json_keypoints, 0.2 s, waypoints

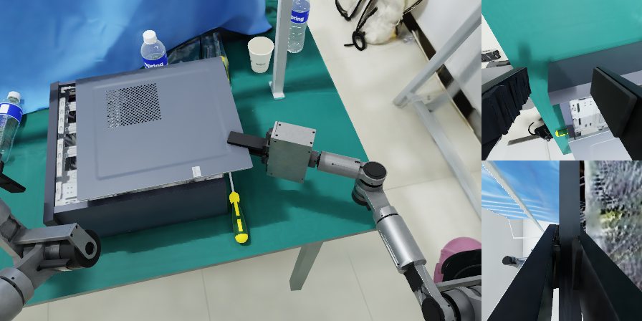R 490 1 184, 35 94 -1, -2 0 -100, 8. L 368 440 198, 12 -14 -98, 99 -7 14, 61. Camera -12 31 916, 53 -4 -85, -9 -100 0
{"right": {"points": [447.7, -111.2, 185.0, 490.3, 1.1, 198.2, 489.7, 1.2, 170.4]}, "left": {"points": [353.0, 456.7, 315.4, 407.9, 437.0, 203.0, 328.1, 442.8, 192.1]}}

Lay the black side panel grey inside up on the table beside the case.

{"right": {"points": [443.7, -162.5, 207.1, 480.7, -48.3, 215.9, 480.6, -48.5, 195.9]}, "left": {"points": [383.1, 447.1, 336.8, 449.4, 405.5, 237.4, 373.9, 419.1, 213.8]}}
